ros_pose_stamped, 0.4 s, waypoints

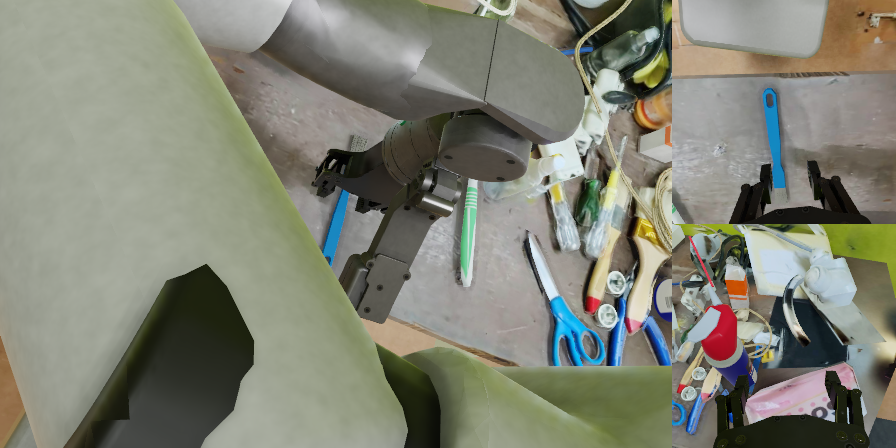R 368 -425 214, 75 34 -57, 41 -91 0, 72. L 266 111 46, -1 -1 -100, -20 98 0, 35. Camera -8 282 707, 34 -24 -91, 43 -82 38
right_pose: {position: {x: 0.3681, y: -0.4248, z: 0.2138}, orientation: {x: -0.866, y: -0.183, z: -0.455, w: 0.097}}
right_gripper: {position: 0.0724}
left_pose: {position: {x: 0.2661, y: 0.1111, z: 0.0462}, orientation: {x: 0.100, y: -0.995, z: 0.003, w: 0.007}}
left_gripper: {position: 0.0348}

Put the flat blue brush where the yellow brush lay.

left_pose: {position: {x: 0.2725, y: 0.0995, z: 0.0472}, orientation: {x: 0.104, y: -0.995, z: -0.001, w: 0.003}}
left_gripper: {position: 0.0355}
